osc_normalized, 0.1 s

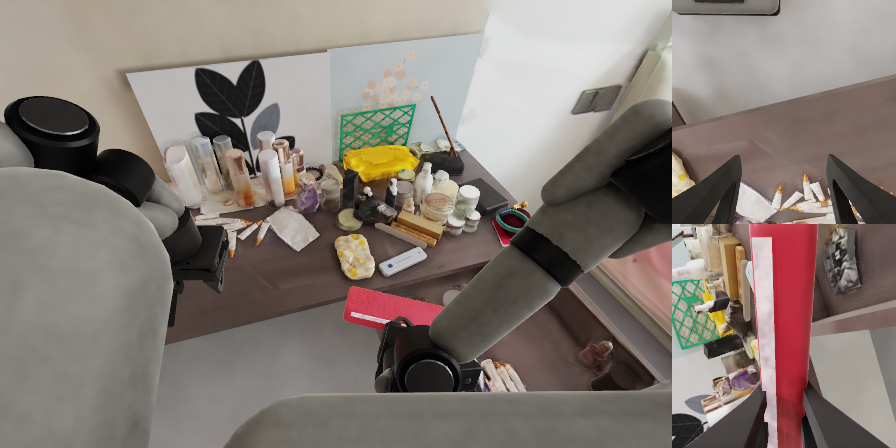R 337 -52 88, 85 -16 -51, -48 18 -86, 17. L 335 256 220, 0 1 -100, -2 100 1, 54. Base. Camera 67 60 625, 69 0 -72, -1 -100 -1

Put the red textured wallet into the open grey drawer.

[-0.046, -0.162, 0.011, 0.004, 0.071, -0.100, 1.00, 0.000, 0.000, 0.000, 0.000, 0.000, 0.000, -0.23, 0.000, 0.000, 0.000]
